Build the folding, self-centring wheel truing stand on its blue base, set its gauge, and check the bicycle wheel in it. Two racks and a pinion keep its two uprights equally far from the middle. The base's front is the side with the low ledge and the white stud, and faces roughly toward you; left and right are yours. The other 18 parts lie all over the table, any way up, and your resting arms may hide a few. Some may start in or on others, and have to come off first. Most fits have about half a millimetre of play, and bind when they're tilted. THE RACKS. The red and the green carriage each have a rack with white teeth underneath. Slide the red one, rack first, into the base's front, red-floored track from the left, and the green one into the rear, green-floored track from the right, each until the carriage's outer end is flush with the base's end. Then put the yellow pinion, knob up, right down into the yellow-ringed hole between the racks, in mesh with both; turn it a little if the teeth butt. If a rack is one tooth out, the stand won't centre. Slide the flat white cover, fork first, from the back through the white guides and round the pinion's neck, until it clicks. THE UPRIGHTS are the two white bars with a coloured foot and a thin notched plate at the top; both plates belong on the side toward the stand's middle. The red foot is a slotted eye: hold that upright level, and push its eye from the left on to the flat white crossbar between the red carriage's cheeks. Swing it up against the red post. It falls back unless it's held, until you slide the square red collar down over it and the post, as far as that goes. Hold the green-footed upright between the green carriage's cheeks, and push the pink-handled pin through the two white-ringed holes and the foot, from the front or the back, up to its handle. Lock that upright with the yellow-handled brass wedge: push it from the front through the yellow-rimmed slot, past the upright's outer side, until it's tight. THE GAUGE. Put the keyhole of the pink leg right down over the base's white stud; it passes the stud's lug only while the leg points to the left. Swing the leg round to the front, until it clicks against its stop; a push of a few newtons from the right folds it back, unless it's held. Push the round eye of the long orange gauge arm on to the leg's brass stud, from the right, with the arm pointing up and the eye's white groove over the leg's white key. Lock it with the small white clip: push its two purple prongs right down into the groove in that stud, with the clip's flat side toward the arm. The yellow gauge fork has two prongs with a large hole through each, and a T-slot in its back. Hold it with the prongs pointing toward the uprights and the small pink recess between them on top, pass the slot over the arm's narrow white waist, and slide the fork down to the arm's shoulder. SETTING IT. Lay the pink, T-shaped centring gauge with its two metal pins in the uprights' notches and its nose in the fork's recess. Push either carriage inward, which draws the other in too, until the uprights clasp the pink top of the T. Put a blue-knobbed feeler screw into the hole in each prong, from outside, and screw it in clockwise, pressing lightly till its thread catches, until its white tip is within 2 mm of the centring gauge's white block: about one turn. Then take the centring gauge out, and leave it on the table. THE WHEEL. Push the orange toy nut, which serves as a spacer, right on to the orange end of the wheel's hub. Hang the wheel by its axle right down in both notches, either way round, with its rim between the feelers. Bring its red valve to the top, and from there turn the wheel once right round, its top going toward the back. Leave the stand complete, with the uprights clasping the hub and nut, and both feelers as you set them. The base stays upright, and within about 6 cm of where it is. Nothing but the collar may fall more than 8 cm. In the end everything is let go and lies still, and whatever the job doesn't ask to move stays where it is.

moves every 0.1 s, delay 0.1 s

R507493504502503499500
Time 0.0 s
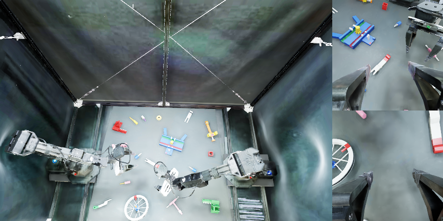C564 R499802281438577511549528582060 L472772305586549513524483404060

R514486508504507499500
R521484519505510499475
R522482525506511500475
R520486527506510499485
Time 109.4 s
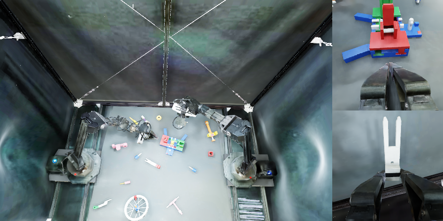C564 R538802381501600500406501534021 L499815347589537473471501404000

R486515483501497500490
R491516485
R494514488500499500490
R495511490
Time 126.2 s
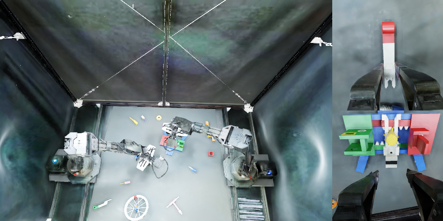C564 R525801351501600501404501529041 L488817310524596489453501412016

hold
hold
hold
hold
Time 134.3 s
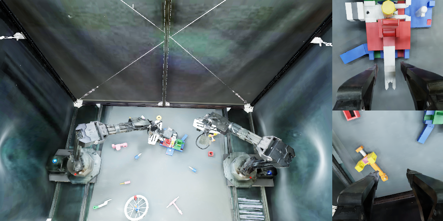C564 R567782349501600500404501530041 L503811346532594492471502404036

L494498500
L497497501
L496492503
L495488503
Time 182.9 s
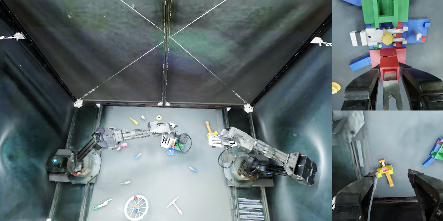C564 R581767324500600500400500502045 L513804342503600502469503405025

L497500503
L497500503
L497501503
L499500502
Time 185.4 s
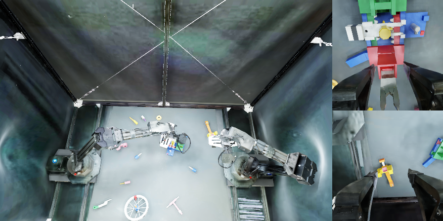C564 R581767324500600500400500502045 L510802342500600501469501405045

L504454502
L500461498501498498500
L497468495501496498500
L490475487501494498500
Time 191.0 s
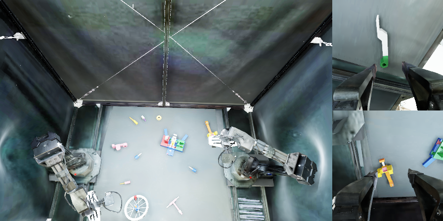C564 R581767324500600500400500502045 L418806248501600500536500407041

L499502501
L499502501
hold
hold
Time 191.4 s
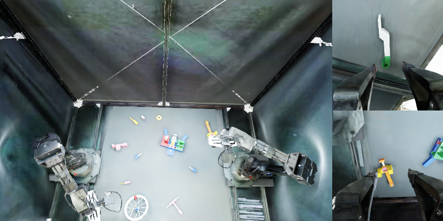C564 R581767324500600500400500502045 L418806248500600501536501407041

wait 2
L500508500
L499515501
L499518501
L500514501
L500512501
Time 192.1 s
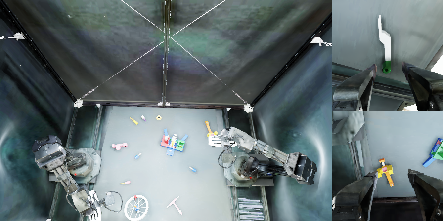C564 R581767324500600500400500502045 L417811249500600501536501407041

L500510500
L500510501
L500509500
L501507501
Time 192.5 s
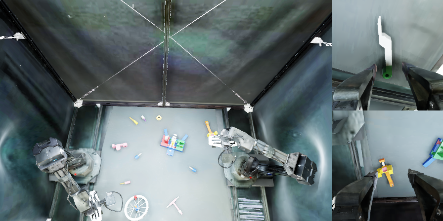C564 R581767324500600500400500502045 L417815249500600501536501407041

L500507501
L500508501
L500505500
L500503501
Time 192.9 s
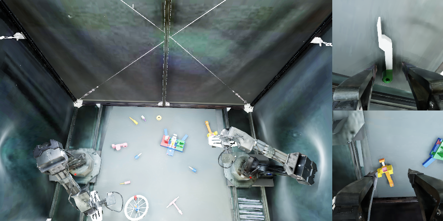C564 R581767324500600500400500502045 L417817249500600501536501407041

hold
hold
hold
L500500501500500501460
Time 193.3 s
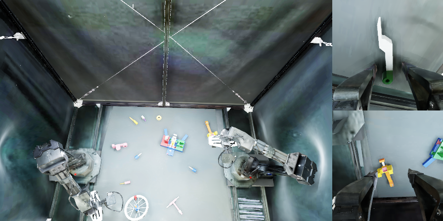C564 R581767324500600500400500502045 L417817249500600501536501407041

L501500500500500501460
L500500500500500501474
L502500499499500500492
L502500500499500500492
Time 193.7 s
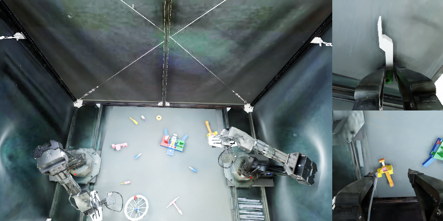C564 R581767324500600500400500502045 L417817249500600501536501407009

L501500500500499500492
hold
hold
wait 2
R495497504503502504500 L501495500
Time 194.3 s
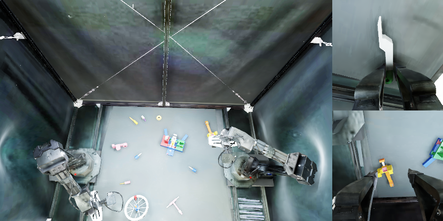C564 R581767324500600500400500502045 L417817249500600501536501407009

R490495507504504507500 L500491500
R483492513507509511500 L501480498
R479491517509512513500 L502471496
R476490519510514515500 L504471496500497498492
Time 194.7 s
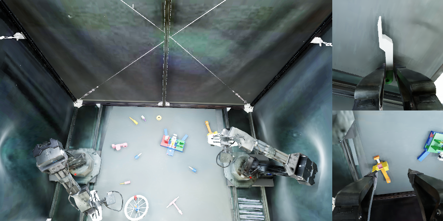C564 R577766328490599506401490511045 L417813250499600502536502407009

R474490521510514515500 L506475499503494497492
R473490520509514516500 L515476504508491494492
R472491520508514516500 L521474507510489493492
R471492520507513516500 L529475512511488492492
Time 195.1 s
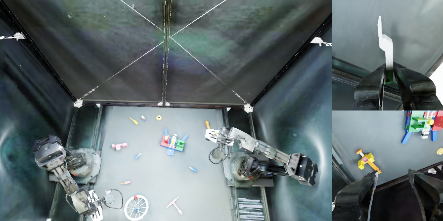C564 R568762335475595520408470526045 L421806252503599512547509412009

R471493519506513516500 L534477515511487492492
R480496512504509511500 L527484511508491494492
R482497511503508510493 L527488513508492495492
R480497511502509511493 L531489514509491495492
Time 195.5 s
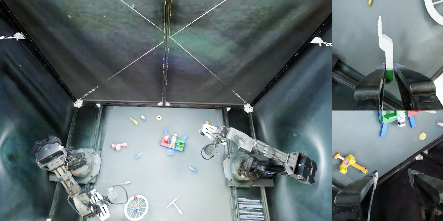C564 R560760340463588530418454536043 L430801257508597524558515420009

R481498510502508510495 L530489513508491495492
R481498509502508511495 L532489515508490495492
R479498509501508513500 L534490516509490495492
R480498508501507512500 L533491516509490495492
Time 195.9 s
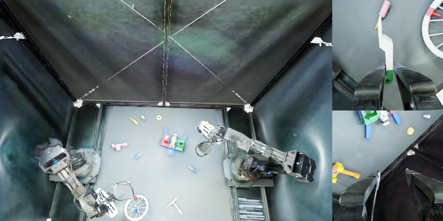C564 R553759344455582535430443543036 L441798263510593535568519429009

R480498508501507512500 L534492517509490495492
R479498508500508513500 L536492517509491494492
R479498507499507513500 L535492517508491494492
R479498505499506513494 L537493518508490494492
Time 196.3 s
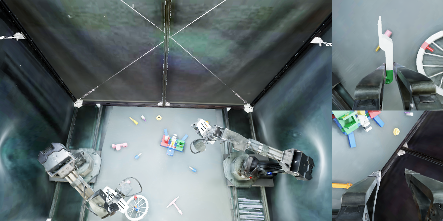C564 R546758347447575540444433549035 L453797270510588546577522440009

R479498505498506514494 L538493519509490494492
R479498504498505513500 L537493518509490494492
R478498502497505514500 L537494519509490494492
R477499501496504514500 L538494519509490494492
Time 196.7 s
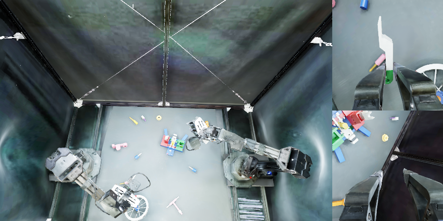C564 R539758349438567542459427555030 L465796277509582557585524452009

R479499500497504514500 L536495518509491494492
R479499499496504514500 L536495519509490494492
R478499497495503515500 L538495519510490493492
R480500496495502513500 L535496518509490494492
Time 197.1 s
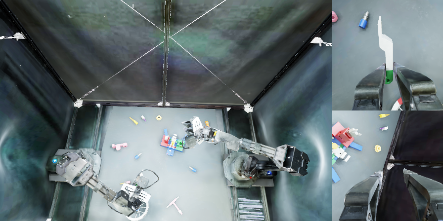C564 R531758349430558542474425560030 L477796284506574567591523466009

R480500495493502514500 L535497518509490494492
R479502493492501515500 L537497519510489493492
R482502493493501513500 L532497516509491493492
R481502490492500514500 L533497517509490493492
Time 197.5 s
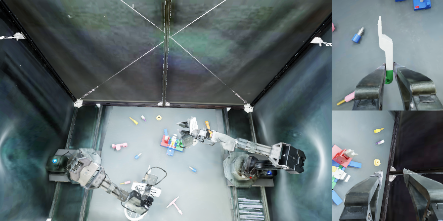C564 R524759348422549539487427567030 L488798290502566575596521480009

R480502489490500515500 L535499517510489492492
R484502489491499512500 L529498514509490493492
R484503486489499512500 L528501515510489493492
R482506483487498514500 L530502515511488492492
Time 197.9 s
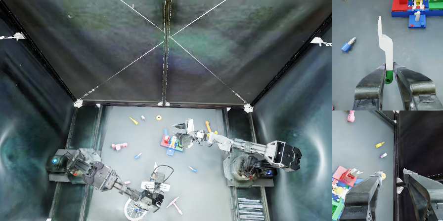C564 R518760345417542535497433574030 L497800295497558581598517492009

R481507479485496515500 L527508514513486491492
R482508478484496515500 L522511512513485491492
R485510477483495513500 L513504506509490493492
R487511475482494512500 L506496500504496496492
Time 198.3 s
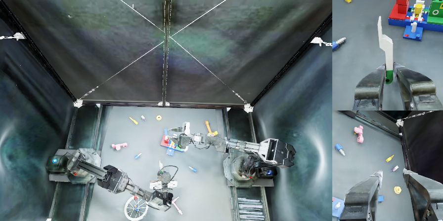C564 R512764339409534525504448585030 L504807300487546588599510509009

R489512474481494511500 L504490498501499497492
R491512472481494510500 L504490498
R494513472480494509500 L504489498500500497492
R496513471480494508500 L503489498
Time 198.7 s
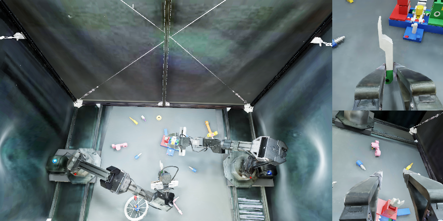C564 R507770330404526511504472596030 L505807301486544589599509512009

R499515472480493507500 L503490498
R500515473480493506500 L502490497
R502516473479493505500 L502492498
R504516472479493504500 L502493498
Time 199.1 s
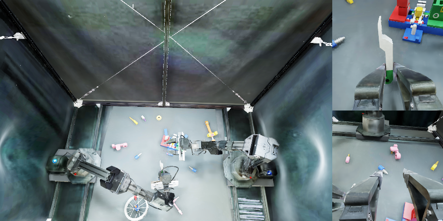C564 R506776321402520498498497600030 L505806301486544589599508512009

R507518472479494502500 L502495498
R509518472479494501500 L501497499
R511520474479494500500
R511519477481495499500
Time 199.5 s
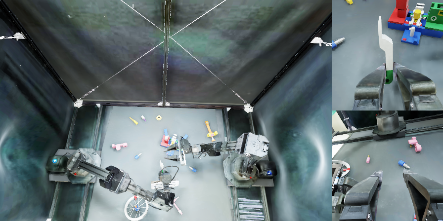C564 R508784313402517487491523597030 L506805300486545588599506512009

R510514482486496499500
R509512487490497499500
R509511489492498499500
R508509491493498498500
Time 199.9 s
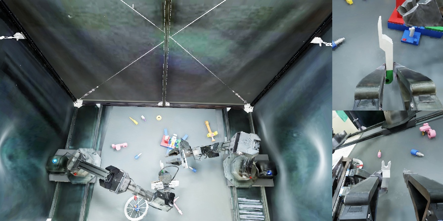C564 R510790309403517482489537592030 L506805300486545588599506512009

R507506492495499499500
R506505492496498499500
R507505493496499499500
R506505493496499499500
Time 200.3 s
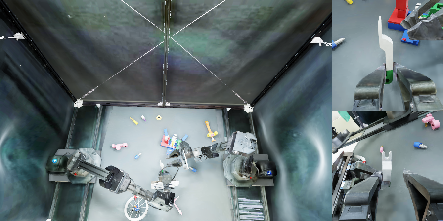C564 R511793307404518480489542590030 L506805300486545588599506512009

R506504493496499499500
R505502493496499500500
R505500495
R504497497
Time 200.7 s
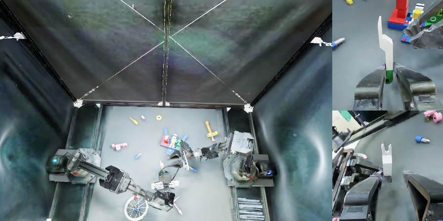C564 R512795306404518479489546588030 L506805300487545588599506512009

R503497497
R503497497
R503497497
R502497498
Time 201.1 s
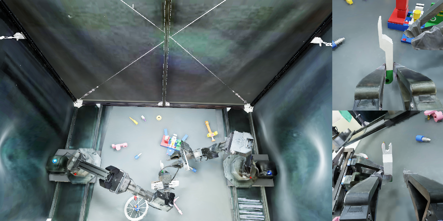C564 R513796305404518478489546588030 L506805300487545588599506512009

R501497499
R500496500
R500497500
R500497500
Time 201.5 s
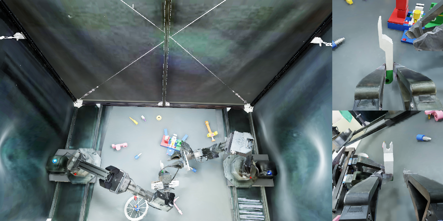C564 R513795305404518478489547588030 L506805300487545588599506512009

hold
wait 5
R496502498
R491502496502499500500
R488504494
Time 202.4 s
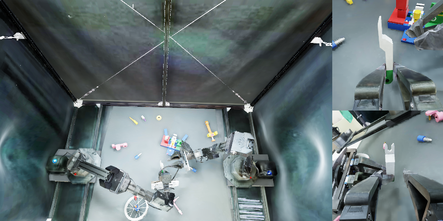C564 R513795304404518478488547588030 L506805300487545588599506512009

R484504496
R485504498
R488504500
R489503501
